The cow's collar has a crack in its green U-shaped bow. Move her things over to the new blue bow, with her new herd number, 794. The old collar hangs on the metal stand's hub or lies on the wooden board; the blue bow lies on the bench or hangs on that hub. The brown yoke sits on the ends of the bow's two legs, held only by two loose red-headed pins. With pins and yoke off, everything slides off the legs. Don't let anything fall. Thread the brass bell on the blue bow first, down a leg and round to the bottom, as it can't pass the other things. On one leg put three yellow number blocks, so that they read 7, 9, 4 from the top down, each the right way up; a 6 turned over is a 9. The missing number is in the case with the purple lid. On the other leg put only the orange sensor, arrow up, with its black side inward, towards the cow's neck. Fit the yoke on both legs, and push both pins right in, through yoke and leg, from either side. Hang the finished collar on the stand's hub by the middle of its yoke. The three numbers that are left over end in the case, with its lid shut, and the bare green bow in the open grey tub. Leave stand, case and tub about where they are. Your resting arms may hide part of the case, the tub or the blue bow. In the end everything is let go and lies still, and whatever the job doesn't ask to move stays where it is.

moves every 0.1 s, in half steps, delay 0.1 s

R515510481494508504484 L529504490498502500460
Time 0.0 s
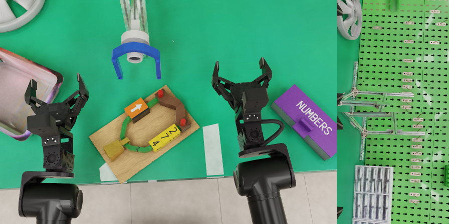C571 R547700361492498600600496508108e565696217 L432697347487491599599496513109e439697203

R528522464488518505484 L557508481498504500460
R531528454486520507487e516506459 L571512476496506500460e485500481
R529528454484518507479e528504462 L571512476496506500460e473498482
R531526452484518505483 L573510476498508504461
R529524454486518505488 L573512476496506502473
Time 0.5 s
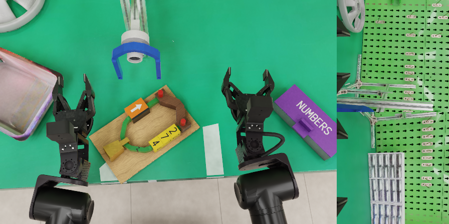C571 R554706352507509599600501493084e567697210 L445698343490493599599497510050e437697200

R529528454486518507481e518502469 L571512478496504500488e486498493
R533528452485520509483e528500474 L575510478498506500500e478496501
R531526456486516505488 L575508482498508502500
R529526456484518505480 L575506486498506502500
R533526452484520507483 L577506488498504500500e495498516
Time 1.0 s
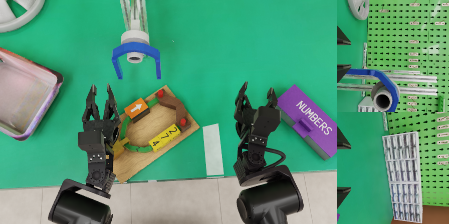C571 R562712341523523595597504476059e569697203 L462701337494496600600498506031e436696199

R529524456486520507488e521498481 L575508490496506500500e487496523
R533526454486520507481e533496486 L576504496498508502500
R533524456486518503483 L576504500
R531524456486518505488 L574506502498504500500e510498535
R531526456486518507480e515498487 L574508504496506500500e502496542
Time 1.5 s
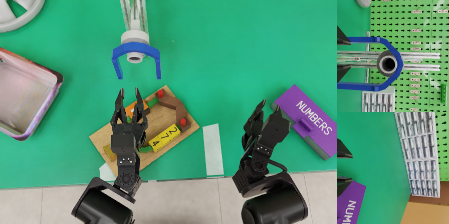C571 R570719329538537585591505458031e571697198 L480703336496498600600498504031e439697204

R533526454485520509483e525496489 L576502508498506504500
R534524458486518505488 L576504506
R535526454484520505494 L546500503e502494534
R535526452484520507500e511498491 L516500501e476492531
R528522458488518507500e524496493 L502496504
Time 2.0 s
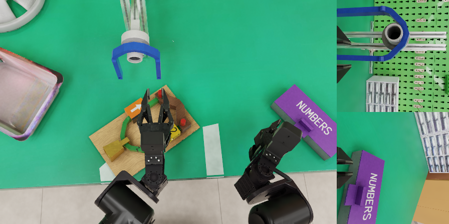C571 R579726318549551571581504442011e572697195 L494705337498501600600498502031e442696211

R521510479494510502500 L504498502
R513510483494508502500
R513512479492508502500e526496501 Le477492519
R513512479494508504500e534494504 Le473490522
R515508485496506500500 L502496502
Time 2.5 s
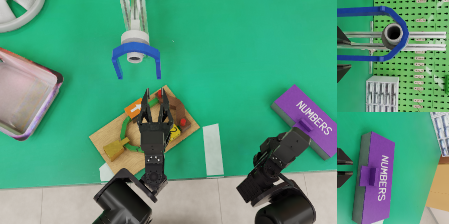C571 R583729311554558562574502433010e576696194 L494705337499500600600499501031e438695215

R511508487496506502500
R509508486494506502500
R509508488496506502500e520496503 Le479492517
R507506490496504502500e524496503 Le477490521
R511504491496502500500
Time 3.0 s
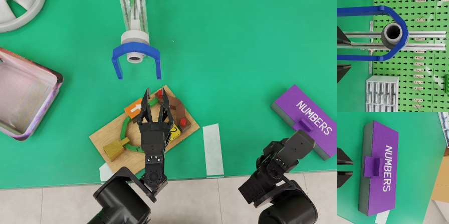C571 R586731307556561556571501429010e579695194 L494704337499500600600499501031e436694217

R504502496
hold
hold
hold
hold
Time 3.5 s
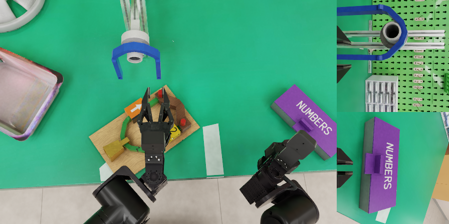C571 R586732307556562555570500429010e580695195 L494704337499500600600499501031e435693219

hold
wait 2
R507520514506504492500 L500494530
R514538531515508485500 L503490558504500500500
R505540524511504491500 L503484554
R505534524508504492500e500502528 L503486556
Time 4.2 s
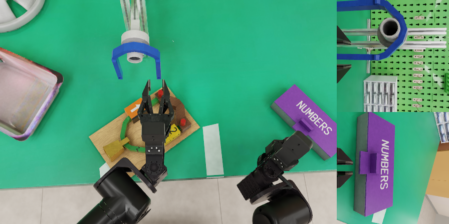C571 R589736310562554557568500426010e579696197 L495704343499499600600499501031e437692223

R514530533513506487500e502500540 L504486566504498500500e525476559
R511524527509502488500 L501484554e515476553
R509512521 L504488532
R517502521 L505496518
R515486517500502500500e525494519 L503498510500500498469
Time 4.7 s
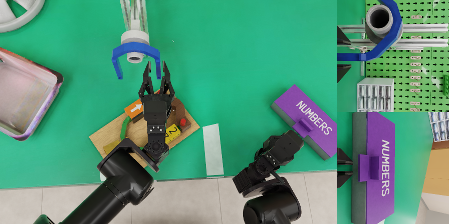C571 R592742316566547558566500425010e579696202 L495702354498497600600499502031e441688232

R512470509498502502500e531492514 L502498504500500498469e493490518
R505450512498498504500 L502498502500500500480e487488517
R505446510496498508500 L500500502500500504489
R517436517493500512500 L500500500500500500489
R527432524491500514500 L500500500500500500489
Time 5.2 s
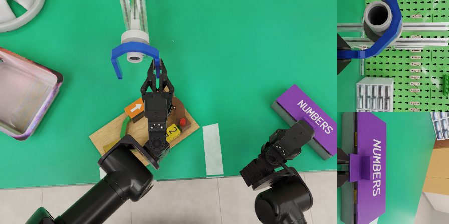C571 R594735317564554555565499424010e584694206 L495701355498497600600499502012e440686235

R536430532491500514500 L501492488
R542434536491500514500 L501486478e472494502
R548442543491502514500e505490556 L502488458e460498494
R552446545489502515500e498488564 L505490444
R550460545489502517500 L487504441484502499490
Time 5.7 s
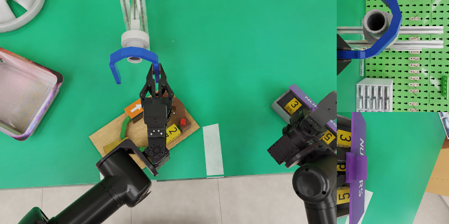C571 R602722324555568548566499425010e589691216 L495699350497497600600499503012e434686234

R555466549489502517500 L469518442468500498490
R557480549487502515500 L452512455466498496490
R561484552489502515500 L452510463464498496490
R517478515493502510500 L450512469464498498490
R477464479498502504500e472512502 L454506471468498498490
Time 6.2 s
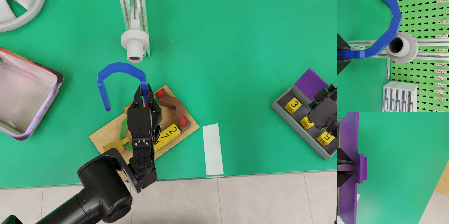C571 R614718334545581538566500425010e591685231 L486705338497526596600498504012e421685228

R461478476e469518490 L469502482480498499490
R458510472498500508522 L471502484480500499490
R454528461496500508522 L465512476472500496490
R446530465495500510516 L463502484478498499490
R452528463496502508516 L465502486478498499490
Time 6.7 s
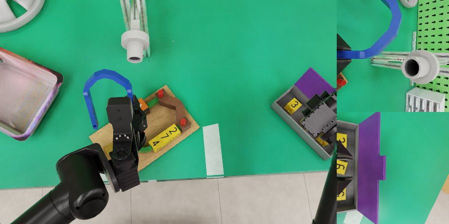C571 R605717326542583536566499425029e579690231 L478708331497549587600497506012e413681228

R446530461497502510513e425518478 L463510480474498499490
R452528463498500508509 L463504486478496501490
R475518479 L461508482474498499490
R494506494 L455516473466498498490
L439520475464496500490e483482509
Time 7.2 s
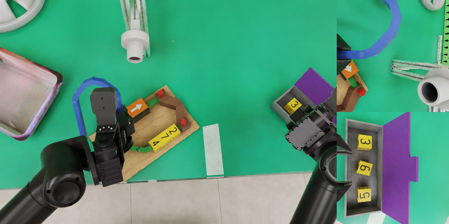C571 R596722320538586534566501424043e565693227 L470713325497570572600496507012e409678229

L443520477464496498490e485482511
L443524475462496498490
L443526475462496500490
L443530475464496500490
L445534475464496500490
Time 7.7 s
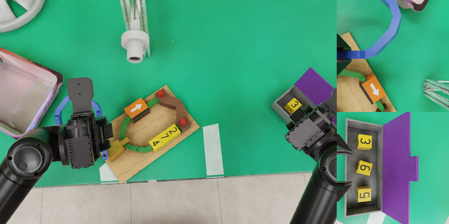C571 R596722319538586534566501424043e565693227 L457720316498590543599497511012e405673232

L447538475464498500490e477458525
L455534479470498500490e476456527
L457526486478498503490
L478514491488500501490
L482512491488500501490
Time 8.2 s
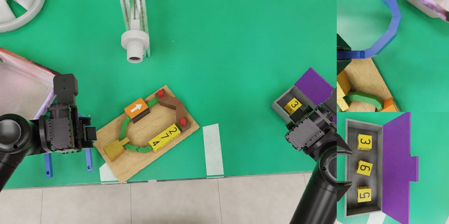C571 R596722320538586534565501424043e565693227 L447728311499598519599498513012e402666237

L485512489486500499490e489472515
L482514491488498499490e487468517
L478510495492498504490
L484508495492500502490
L488508493492500500490
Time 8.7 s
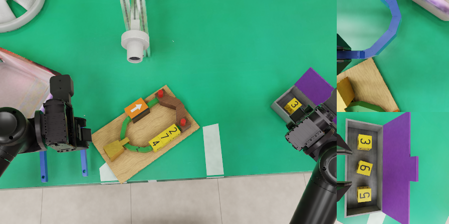C571 R596722320538586534565501424043e565693227 L444732308500600509599499514012e401662240

L488508493492500500490e495478514
L490508493492500502490e493474516
L486504499496500504490
L492500502
L496500500
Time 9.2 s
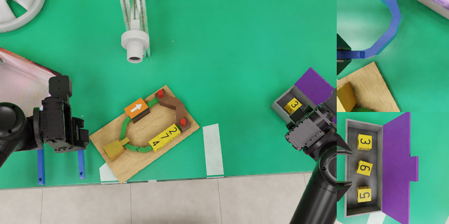C571 R596722320538586534565501424043e565693227 L442733307500600504599500514012e400659242

hold
hold
hold
R524514509500512500500 L498516500
R549530519498524500500 L498536498498500498490
R545526517498520500500 L502534496
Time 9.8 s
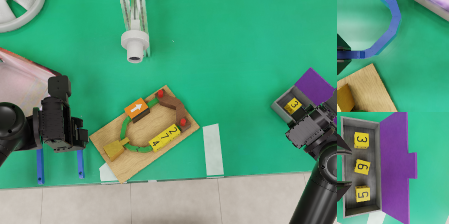C571 R599724321540586531561501421043e566693227 L441735307500600504599500514012e401659242

R519526519500524500500e515494511 L502534496
R501536522500530500500e503494514 L504538498498500498490
R501556522498518498500 L502532494
R509564523500508500500 L502522494
R511544511 L502510498
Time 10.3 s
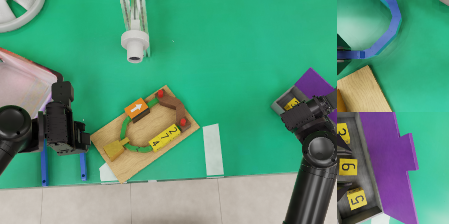C571 R604735326545586523544501410043e568691231 L441743307501600503599499515012e403661243

R512522505e534496502 L504506498
R510512507e538496500 L504504498
R514510499496500496473 L504502498500500500519
R504506498498500498473 L502502498500500500519
R502500500500500500480 L502502498500500500516
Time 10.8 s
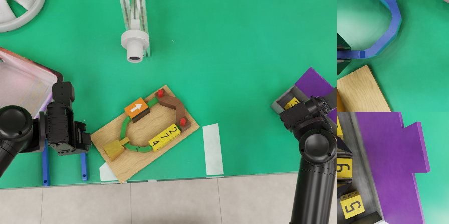C571 R605740327546586522543500409033e572691231 L441744307501600503599499515019e403661243

R502498500500500500487 L502502498500500500505
R502498500500500500487
R502500500500500500487
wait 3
L502470502
L504440502
L504432508
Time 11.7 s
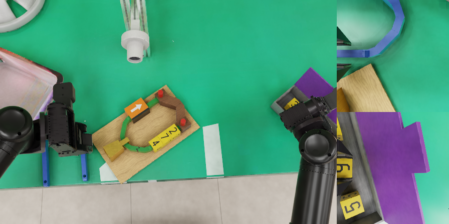C571 R606740327546586522542500409030e573691231 L442741306501600502599499514029e403661243

R496478498e520498497 L525448517508510500500e491472514
R492454496e522498497 L551462525512518501500e505476522
R498450498 L551470523512518501500
R494454500 L557478523512518501500
R492454500 L559486523512518501500
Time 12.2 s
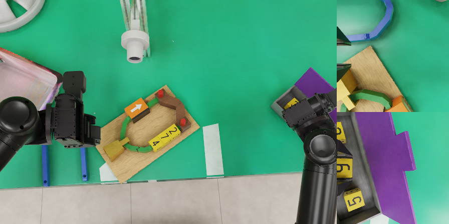C571 R604733326546586521542500409030e574690231 L451730310501600509600499505029e403656246

R492454502 L563488520510520499500
R488472501 L535492512506512500500
R492488502 L527492512506508500500
L525494511506510500500
L531492510506510500500e509488515
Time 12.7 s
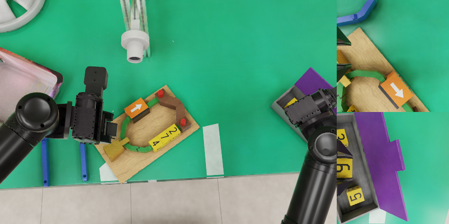C571 R604726326546586522543500410030e567690234 L461728314502599516600499493029e408657250

L526494509504508500500e507488514
L518494509504506500500
L516496507504506500500
L514496505504506500500
L516496503502506500500
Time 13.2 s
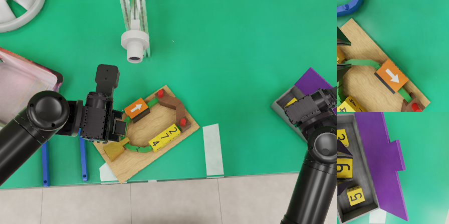C571 R603726326546586522543500409030e567690234 L466727316503598520599499487029e410655252

L516496505502504500500
L512498505
L504498502
hold
hold
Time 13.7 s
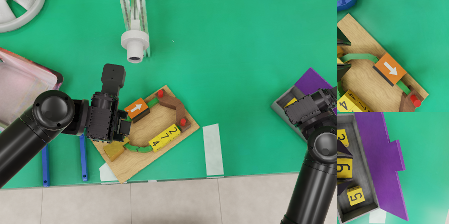C571 R603726326546586522542500409030e567691233 L469727317504598521599500485029e412656253

hold
R475502483500488500490 L502522506
R450506467500478500490 L503544510
R442512459498476500490 L504554506
R438514462498476500490 L504552504498500502500
R434512466498474502490 L504550504
R432512466498474500490 L506548504
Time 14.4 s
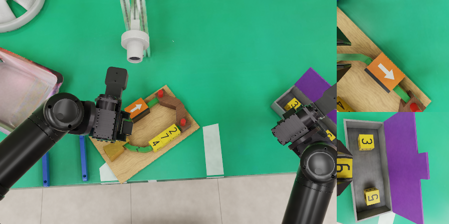C571 R592726319541586530558501419030e564694224 L469737320503598521599500485029e415658254

R432510470498476500490 L502534502
R425510476498476500490 L500520500
R423510478498476500490 L500514500
R423510480498476500490 L502510500498500502471
R423510482498476502490 L502506498498500502470
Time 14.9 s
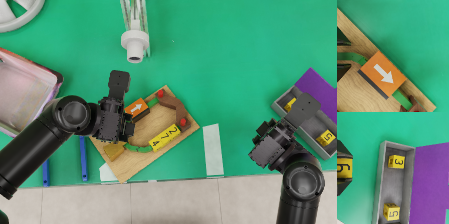C571 R574728314534586537574500432030e563696216 L470743321503598521599500485024e418659255

R423510486498476502490 L502500498498500500481
R423508486500478500490 L498500498500500500489
R421508485500478500490e519502489 L498500500500500500489
R421508485498478500490e526500493 L498500500500500500489
R429512486498476498490
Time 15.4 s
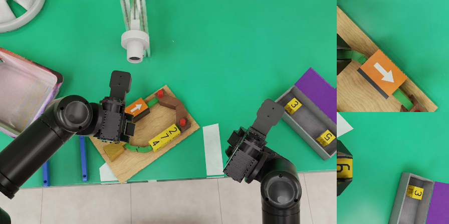C571 R555729310526587543585500448030e563697212 L470743320503598520599500485012e419659255

R425514486500476500490e524500501
R429514486498480502490e532498506
R457538490498484498490 L500486500
R472558496500490498490 L500470500502500498490
R490556493 L502446500511500485490
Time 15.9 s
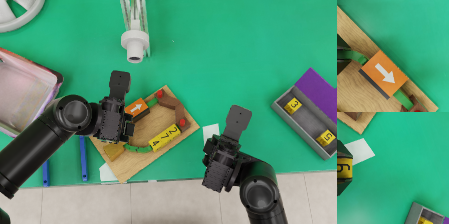C571 R540734309518586547593501462030e567697213 L470742320502598520599501485012e417659254

R496540492e532496502 L506430500520500473490
R502520496e538496508 L506430498524498467490
R504510498 L508438494526498467490
R502502498500500500518 L510452493528496468490
R500502498500500500518 L510464493528494470490e448518427
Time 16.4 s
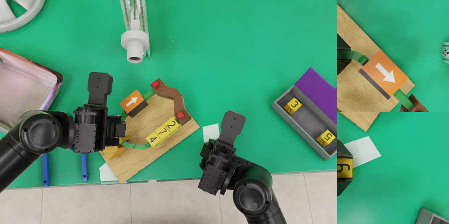C571 R539741308518587546593500463031e572696213 L470728319523590537597482485012e402659243

R500502498498500500515e522496509 L513474491526492469490e458520428
R500504498498500500505e525494511 L513478491524492467490
R504472502502498500500 L510482493522494471490
R498442498502498504500 L508484492519494477490
R498428500504500506500 L510484495519494479490
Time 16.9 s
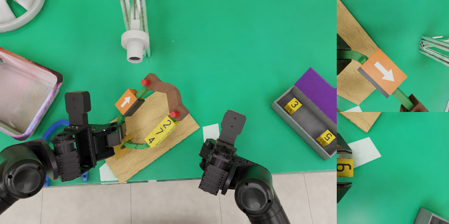C571 R539738307518587546593500464046e575696214 L472724318540572557591462484012e392662227

R492426502511500517500 L510482497521494475490
R484426501516500527500 L510480497526492471490
R494458496509500517500 L508484496515494481490
R494466494509500517485e539494486 L510488493515494483490
R486454495515498527485e547492479 L512476503525490475490
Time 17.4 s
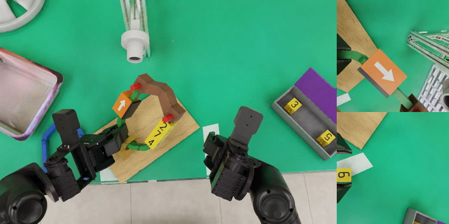C571 R537722308505584555592517465045e577696211 L473722317547554570584450482012e390665217

R484444493518496529485 L514478499530484474490
R487446489516498529493 L514484497527480476490
R485446489516498531500 L518486499525478477490
R484448491516498531500e532492464 L518488501525476479490
R482448491516498531500e530492464 L518488505523472481490
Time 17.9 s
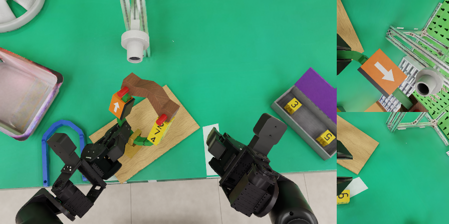C571 R532707308483571568585546473029e584695203 L475718318542526587578440481012e396674209

R479448489516496531500 L518490507523470483490
R475448489516496531500 L518490509523468487490
R472448490514498531500 L518490509521468489490
R467446490514498531500 L517490511519466489490e605554484
R463444490516498533500 L515488511521466489490e615548488
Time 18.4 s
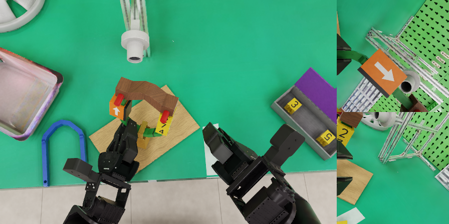C571 R527693307464552578570570485028e586694194 L478717320517506598576435490012e415689205

R460450492514498531500e501496476 L511490513519466489490
R462460492511498525500e505496486 L507490512514472493490
R463470490509496519500 L507488510514478495490
R476484493503498512500 L504486508510488497490
R480488493501498512500 L504484508508490496490
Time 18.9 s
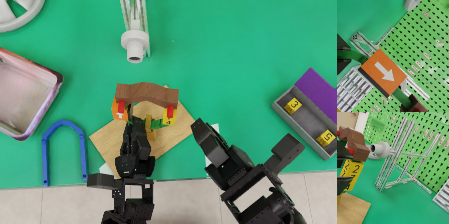C571 R519681306454533583554584496028e584693189 L480717322494494600574432500012e438696205

R478482495503498512500e514496503 L502482508510488497490e530500528
R478484495503498512500e516496505 L506482508510488495490e530498534
R480488495504498508500 L512482509510494497490
R484490495502498508500 L510482507508494498490
R484490495502498508500 L506484506508494498490
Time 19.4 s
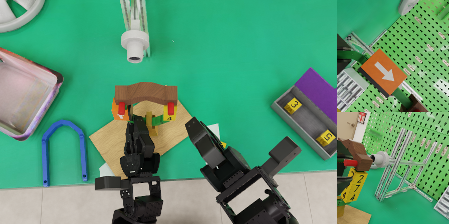C571 R515677305452525584548588501028e585693189 L481717322485490598572431504012e445696209

R484490495502498508500e512498507 L504482506508492496490
R484490495499498510500e514496507 L504482506508492496490e520494529
R486494495500498506500 L504482504508496498490e506494530
R492498498 L508480506506502500490
R494502498 L506482504
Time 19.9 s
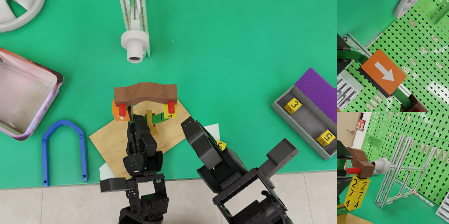C571 R513675305450521584543590503028e585693189 L481717323480487597571430506012e449696213

R494502498 L504484502
R496502498 L506486502
R496502498 L504488502
R496502498 L502492502
L500496500
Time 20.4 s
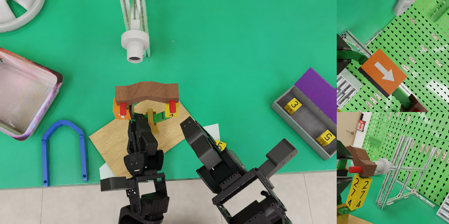C571 R513675305450521584543590503028e585693189 L481715323480486597571430504012e449696213

hold
hold
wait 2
R487508523
R473514547500498502500
R469512552
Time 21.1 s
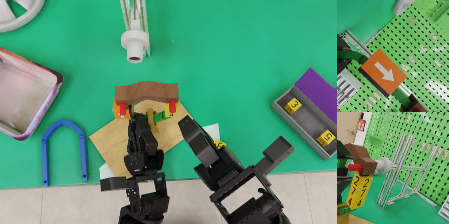C571 R511677307449522583542591502028e584694191 L481715323480486597571430504012e449696213

R469508548502498504500
R478502533e502502540
R487500519e514498531
R494498506502500500471
R498500502500500500471
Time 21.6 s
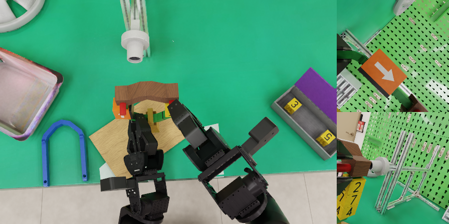C571 R506679316448520583540591503023e582695201 L481715323480486597571430504012e449696213

R500500500500500500482
R500500500500500500486
R500500500500500500486
R500500500500500500486
R501500478
R503500454
R506504438500500498490
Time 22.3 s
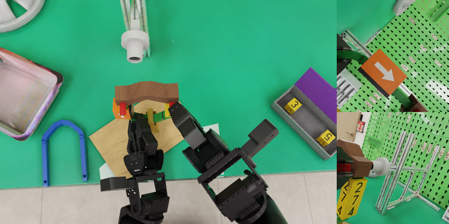C571 R506678313448520583540591503014e583695199 L481715323480486597571430504012e449696213

R510508436500498496490
R529528456501494486490e560476467
R548546475503492474490
R549542491503494476490
R547540491503492476490
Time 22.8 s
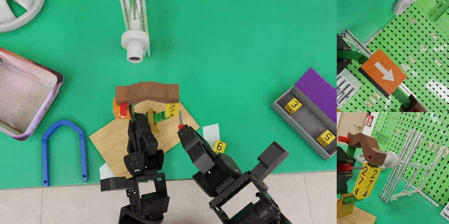C571 R512684303448524582550586506014e594690191 L481714323480486597571430504012e449696213

R551546491504492472490
R546542493501494474490
R546542497501492476490
R552546501504490472490
R548542503503494476490
